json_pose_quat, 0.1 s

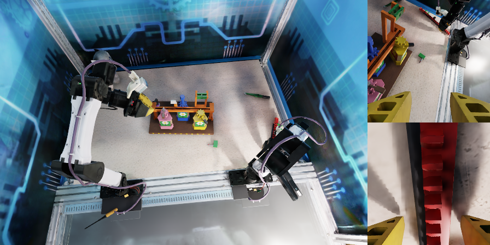R 108 -438 14, 4 7 -100, -41 -91 -8, 49. L 211 111 371, -3 -83 -55, -91 -21 36, 33. Camera -185 9 982, 46 -2 -89, -9 -100 -2
{"right": {"position": [0.108, -0.438, 0.014], "rotation": [0.038, -0.976, 0.212, -0.011], "gripper": 0.049}, "left": {"position": [0.211, 0.111, 0.371], "rotation": [0.403, 0.739, -0.480, 0.245], "gripper": 0.033}}

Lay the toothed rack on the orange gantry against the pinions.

{"right": {"position": [0.121, -0.444, 0.014], "rotation": [0.034, -0.977, 0.206, -0.046], "gripper": 0.046}, "left": {"position": [0.208, 0.112, 0.370], "rotation": [0.406, 0.743, -0.476, 0.237], "gripper": 0.034}}
